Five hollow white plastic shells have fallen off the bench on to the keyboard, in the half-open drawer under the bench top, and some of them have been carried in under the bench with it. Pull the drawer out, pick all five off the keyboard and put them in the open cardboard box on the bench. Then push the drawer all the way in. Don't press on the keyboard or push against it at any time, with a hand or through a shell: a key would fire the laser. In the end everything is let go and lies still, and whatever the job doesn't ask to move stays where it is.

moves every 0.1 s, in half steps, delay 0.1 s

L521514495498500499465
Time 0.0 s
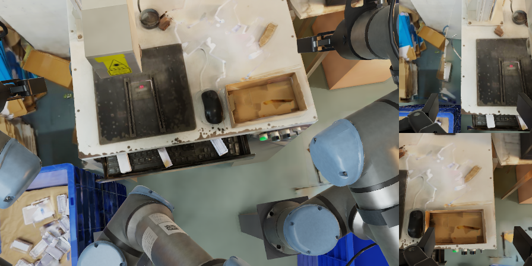C576 R563651337493588546598498519087 L409649309491588546598501518088

L542530491496500499465
L577556483490500498466
L597570477488500498484
L615582474485500499500
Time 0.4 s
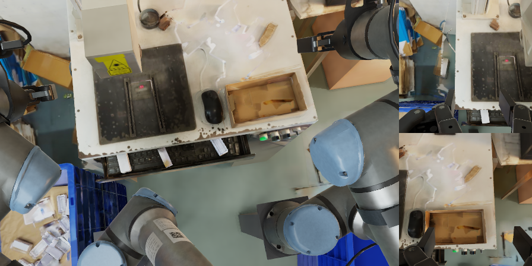C576 R563651337493588546598498519087 L421657306492591542598501517053

L616584472486500497500
L620584473485500499500
L618584473486500497500
L620584473485500499500
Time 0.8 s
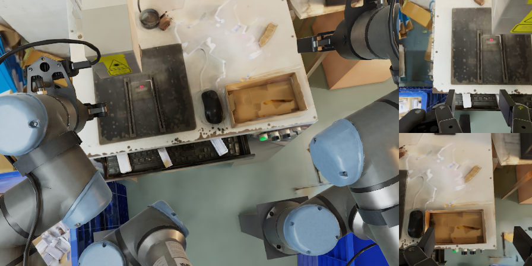C576 R563651337493588546598498519087 L440670302493594535598501517053

L618586473486500497500
L620586473486500497500
L620586473486500497500
L620586473485500499500
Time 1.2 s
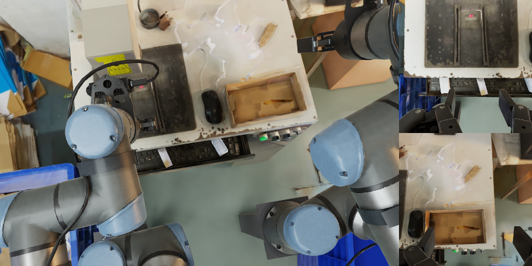C576 R563651337493588546598498519087 L464688297495597526598500517053

L618586473485500499500
L618586473484500496500
L618586473484500496500
L620586473484500496500
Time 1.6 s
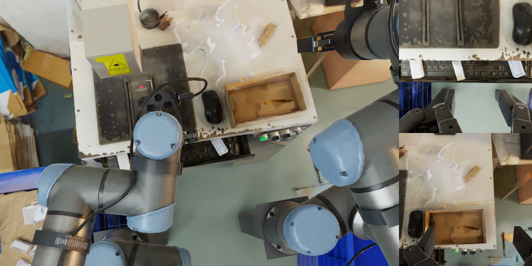C576 R563651337493588546598498519087 L486703292497599516598500517053

L620586471485500499500
L618586473485500499500
L618586471485500499500
L614580476486500497500
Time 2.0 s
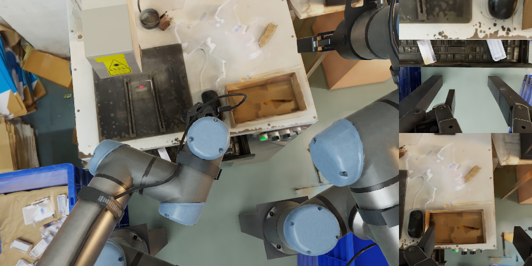C576 R563651337493588546598498519087 L507719287498600507599501517053

L612576477488500498500
L586558482491500496500
L563544486493500497500
L530520494
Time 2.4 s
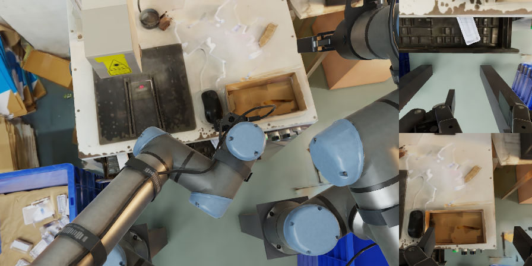C576 R563651337493588546598498519087 L523730283500600500599500517053

L513508499
hold
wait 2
L516516515506500502500
L532532527510500502500
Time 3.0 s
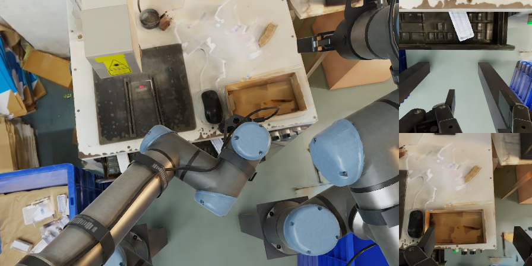C576 R563651337493588546598498519087 L526732283500600500599500517053

L560562551516502504500
L572576562520502503500
L585594574524502505500
L583598573524500505500
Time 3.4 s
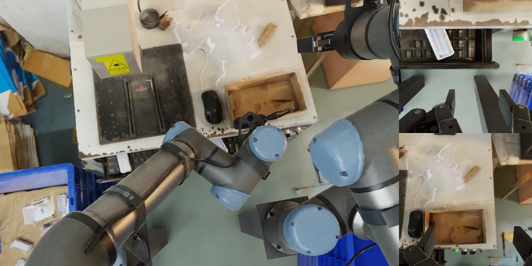C576 R563651337493588546598498519087 L538744293498599512599500516053

L575600566522500504500
L566598556522500504500
L539588532516500502500
L520580516510500502500
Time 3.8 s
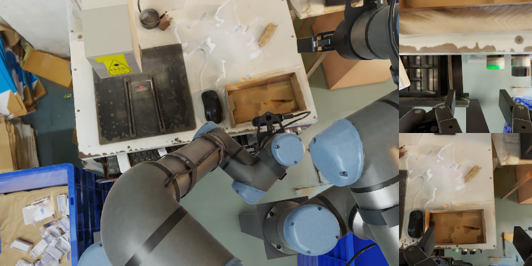C576 R563651337493588546598498519087 L549760303496597524599500516053

L502558494496500500500
L502546484487500499500
L505522465482500497500
L506512455484500498500
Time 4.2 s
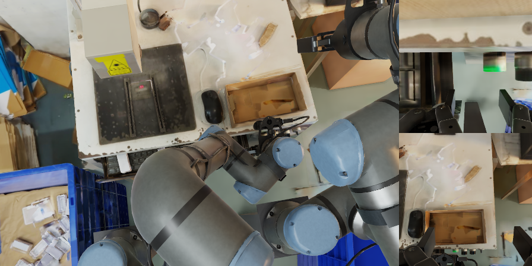C576 R563651337493588546598498519087 L551770302496598521599500516053

L509504437482500497500
L510502431482500497500
L511502427482500497500
L510502429482500497500
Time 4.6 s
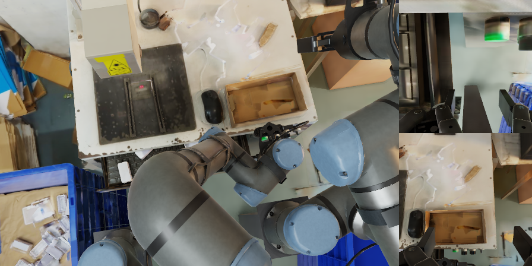C576 R563651337493588546598498519087 L552770293498599512599500516053

L508502445482500497500
L505500459482500497500
L502500479490500498500
L502500490
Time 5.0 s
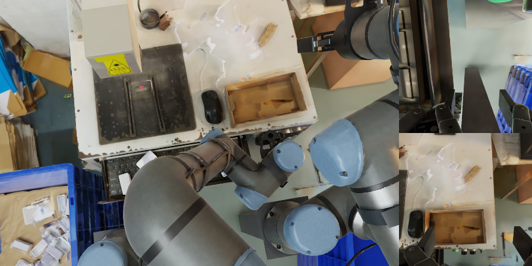C576 R563651337493588546598498519087 L554771283500600500599500516053

hold
hold
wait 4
L499480502
L498460506
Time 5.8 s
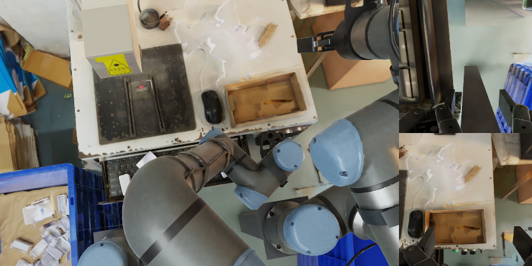C576 R563651337493588546598498519087 L554770283500600500599500516053

L493430506
L488416504
L454404497
L421406493
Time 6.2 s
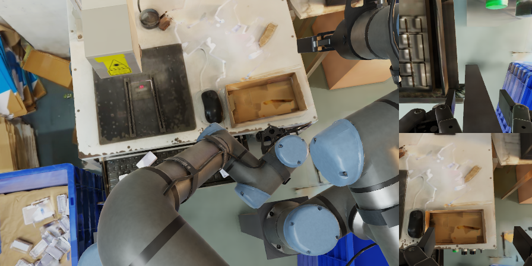C576 R563651337493588546598498519087 L551756284500600500599500516053

L384418490
L374428488
L364438486
L364442486
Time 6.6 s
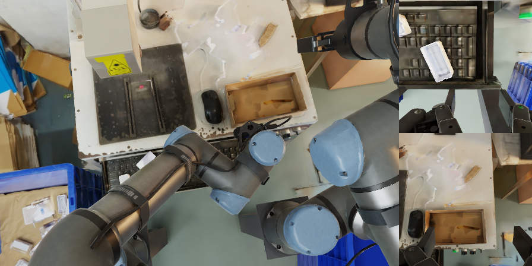C576 R563651337493588546598498519087 L532743282500600500599500516053

L362446485
L362446485
L362446485
L362446485
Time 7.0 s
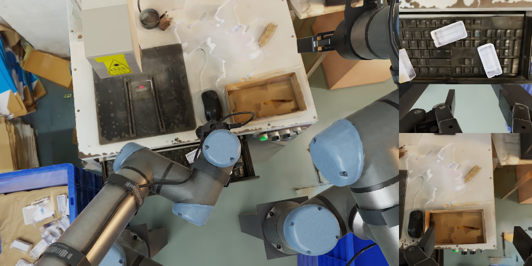C576 R563651337493588546598498519087 L507733280500600500599500516053

L368448486
L373450485
L401462490
L426472491
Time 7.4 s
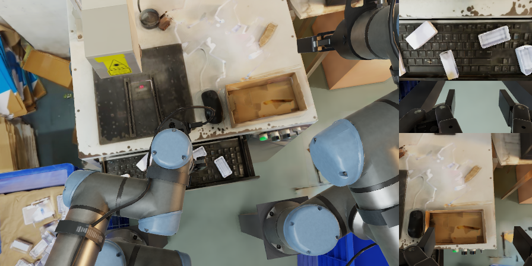C576 R563651337493588546598498519087 L481722277500600500599500516053

L467490496
L486496497
hold
hold
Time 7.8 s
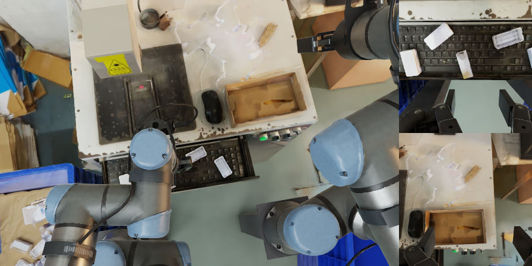C576 R563651337493588546598498519087 L477721277500600500599500516053

hold
L482518497494498498500
L465532495490498498500
L435560490481494495500
L419574488476492495500
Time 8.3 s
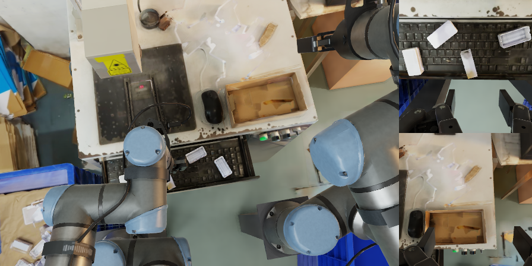C576 R563651337493588546598498519087 L473724276501600496598500517053

L401590485473490492500
L400590487472490494500
L398594486473490492500
L398594486471490493500
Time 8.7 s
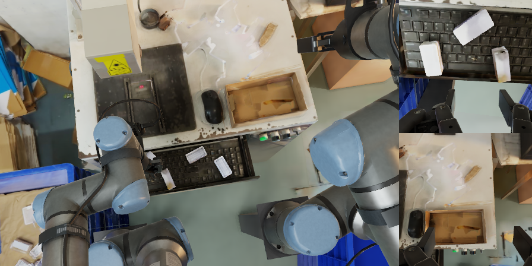C576 R563651337493588546598498519087 L456740274506598480597499523053

L409588486475492493500
L419580488477494493500
L449562493486496497500
L469550497492498499500
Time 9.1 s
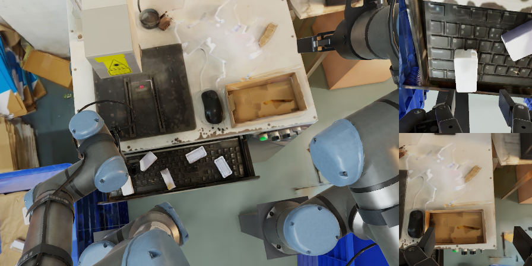C576 R563651337493588546598498519087 L439757272512593465596498529053

L489524500
L496512499
L501500498
hold
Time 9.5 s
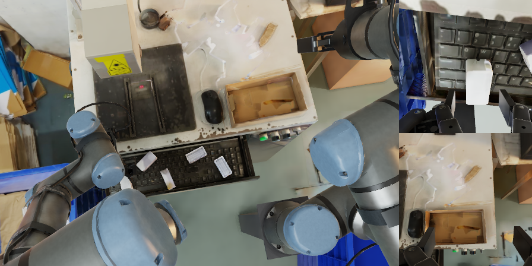C576 R563651337493588546598498519087 L438760272512593464596499529053

hold
L503516499
L506532502
L506542502
L504538501
L500522500
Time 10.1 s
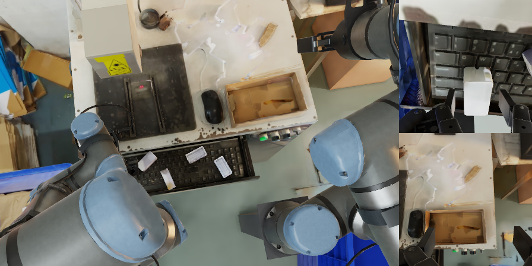C576 R563651337493588546598498519087 L438766272511593464596499529053

L500510500
hold
hold
L500494500501500498460
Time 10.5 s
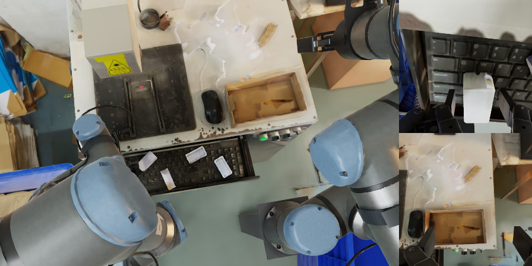C576 R563651337493588546598498519087 L438767272512593464596499529053

L500490500501500498460
L506464502500500500460
L509442504502500501467
L549420512502502501470
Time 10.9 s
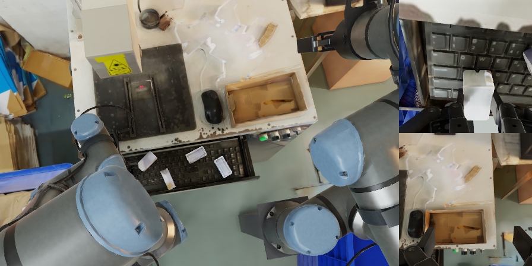C576 R563651337493588546598498519087 L439761272512593464596499529031

L584418515500502500470
L625428525499504502470
L636442525
L647456529
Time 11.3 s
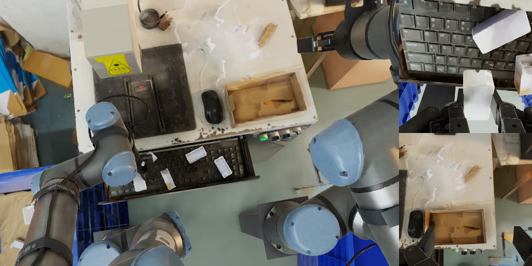C576 R563651337493588546598498519087 L458749275511593464596499527031

L647460529498502499490
L645462541
L644462549
L635462567500502500490
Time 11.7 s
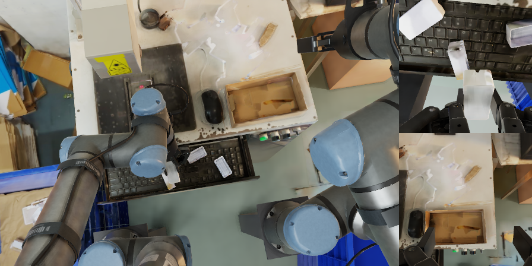C576 R563651337493588546598498519087 L485741282511592463596499526031

L631462578
L622462590498504499490
L621464592
L620464594498504499490
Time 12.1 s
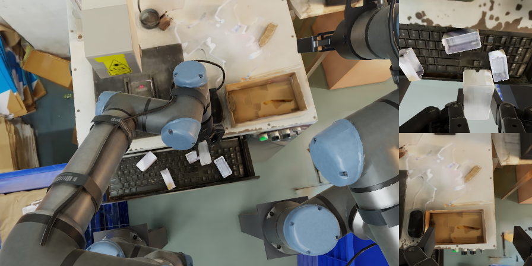C576 R563651337493588546598498519087 L507735297510592462597499524031

L620464594
L620462595500504500490
L618464595
L620464594497504501490
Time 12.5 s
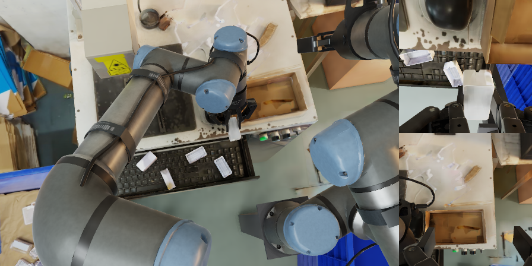C576 R563651337493588546598498519087 L529728315510592462597499522031

L619466593
L606488582
L590512571
L561562547500502500490
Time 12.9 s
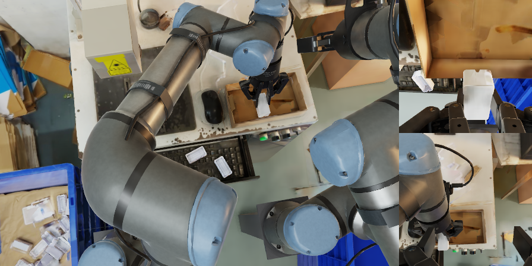C576 R563651337493588546598498519087 L548725330509592461598500521031

L543594534
L518610514
L509600505
L501572498
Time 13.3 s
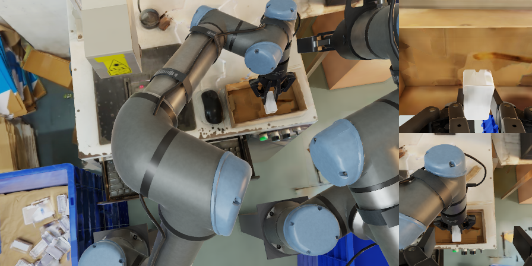C576 R563651337493588546598498519087 L554740334508592461598500521031

L501552498
L501526498
L501514498
hold
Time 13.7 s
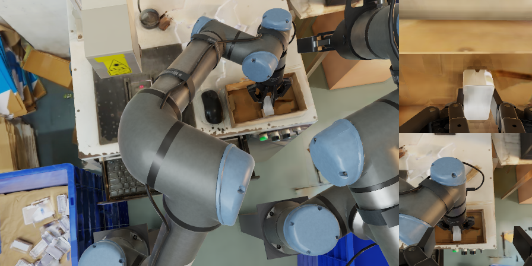C576 R563651337493588546598498519087 L554748334508592461598500521031

hold
hold
L500500500498500499540
L500498500498500499540
L500472500500500500540
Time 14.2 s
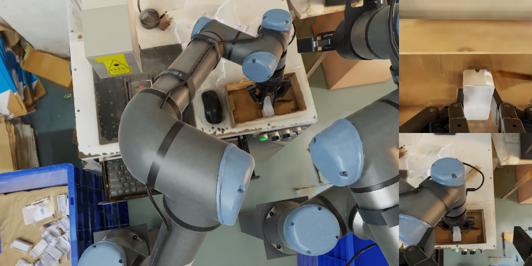C576 R563651337493588546598498519087 L554748334509591460598500521037

L499448502502500501540
L482418491509496504533
L465410480516492504519
L428426453523488507506
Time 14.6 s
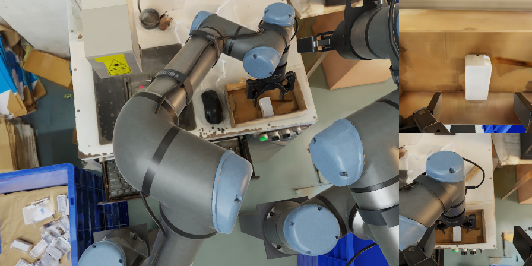C576 R563651337493588546598498519087 L552739333508592462598500522085

L407450441523488507500
L385480426525486507500
L382496427525486507500
L379516424527486508500
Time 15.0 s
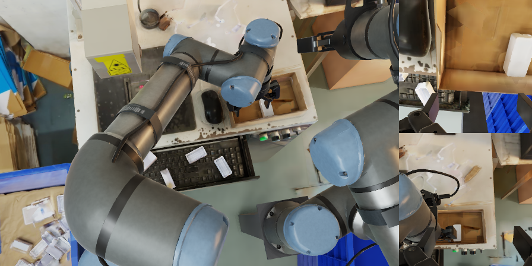C576 R563651337493588546598498519087 L535732321506597477596501529088

L381524424527486508500
L385536426525486507500
L387542426525486507500
L395562434525486507500
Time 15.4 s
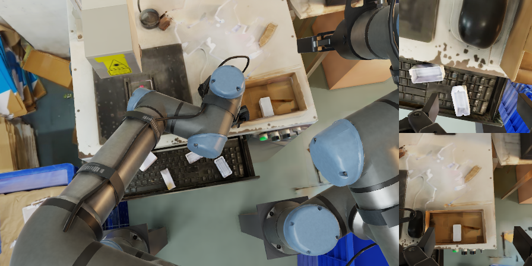C576 R563651337493588546598498519087 L512738306502600495592500539088

L402578438527486508500
L429594457522488509500
L451600471521488508500
L479584488511494504500
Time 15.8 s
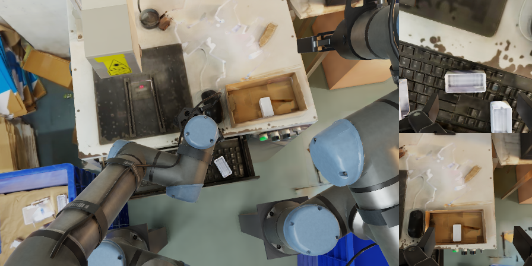C576 R563651337493588546598498519087 L498754297497599510589498546088

L492566493
L499530502
L500514500
hold
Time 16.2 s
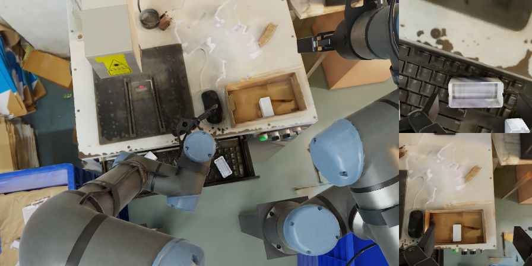C576 R563651337493588546598498519087 L497762296496599512588498547088

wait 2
L497514501
L497528503
L497536503
L499532502
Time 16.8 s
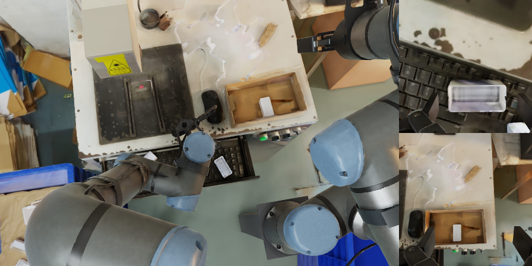C576 R563651337493588546598498519087 L496765296496599512588498547088

L500520500
L500508500
hold
hold
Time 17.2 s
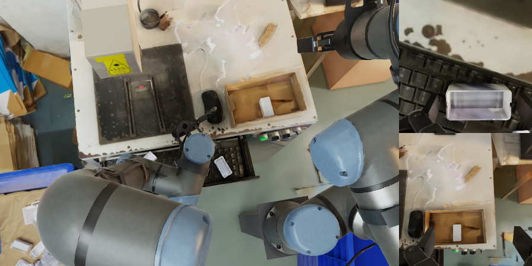C576 R563651337493588546598498519087 L496769296496599512588498547088

R504486501 L499490502500498500460
R510474502 L499482502500498500460
R518446503 L499454502500498500460
R525432503 L501434503500500500460
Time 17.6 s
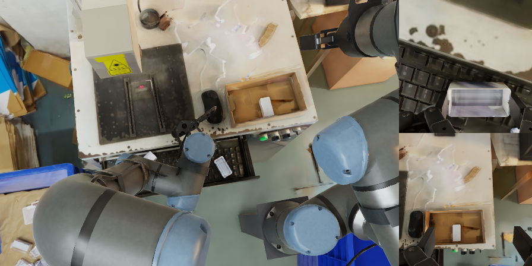C576 R565647337493588546598498519087 L496766296496599511588498547065

R528418506 L507392509500504500460
R529422507 L513370516500510500460
R524436505 L535356537500512500460
R518452503 L553366551500512500490
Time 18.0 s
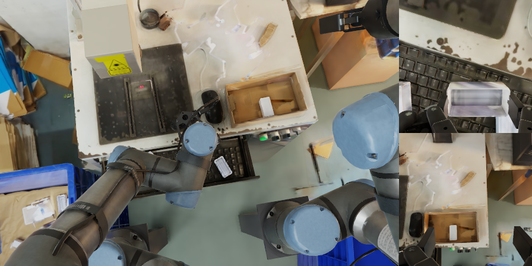C576 R570633338493588547598498519087 L498744298496599511590499543065

R508476501 L580396576498512499490
R504490501 L595422588498512499490
L609456602498512499490
L612470603500512500490
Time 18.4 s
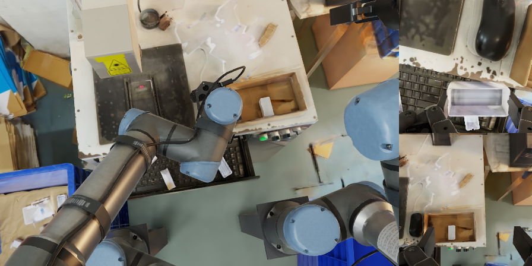C576 R571630338493588546598498519087 L514728314497599510593499537065

L613488606499514502490
L615496607497514501490
L613514606497512501490
L612526605498512499490
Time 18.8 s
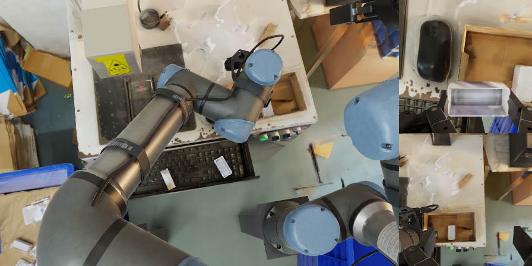C576 R571630338493588546598498519087 L535727333498600509596499529065

L598558591500512500490
L586580578498512499490
L554594549497510501490
L532590529498508499490
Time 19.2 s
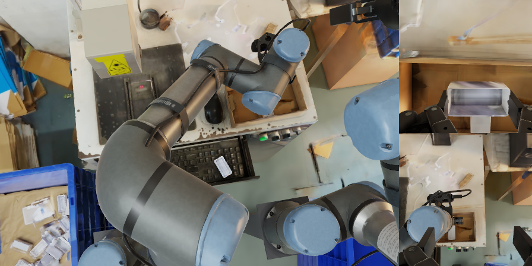C576 R571630338493588546598498519087 L551740347499600508598500522065

L510570508
L505552504
L500524500
L500512500
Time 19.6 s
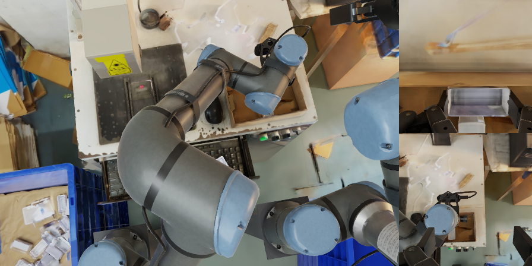C576 R571630338493588546598498519087 L552750349499600508598499520065

hold
hold
L500500500500500500514
L500498500500500500510
